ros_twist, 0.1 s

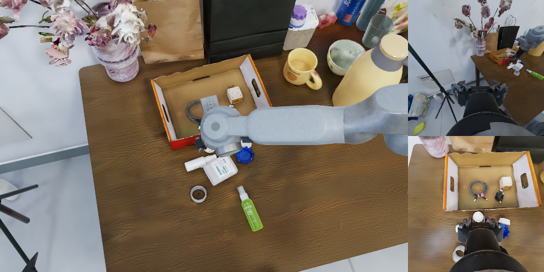R 515 -24 21, 27 0 -96, 2 -100 0, 39. L 309 457 217, 76 -30 -58, -39 -92 -3, 102. Camera 103 96 1047, 40 -10 -91, -24 -97 0

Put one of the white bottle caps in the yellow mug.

right_twist: {linear: {x: -0.031, y: -0.006, z: 0.168}, angular: {x: -0.04, y: 0.07, z: -0.03}}
right_gripper: {position: 0.032}
left_twist: {linear: {x: 0.000, y: 0.000, z: 0.000}, angular: {x: 0.00, y: 0.00, z: 0.00}}
left_gripper: {position: 0.102}
